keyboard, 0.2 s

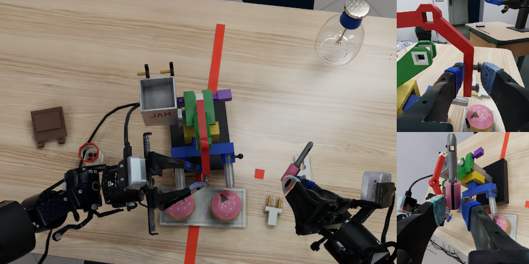R 133 644 146, -55 31 78, 65 74 17, 15. L 4 718 169, 99 -11 9, 9 1 -100, 19. Camera 895, 0 95 32, 100 0 0

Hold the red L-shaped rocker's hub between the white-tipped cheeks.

R> x15 L> f4 w2 x16
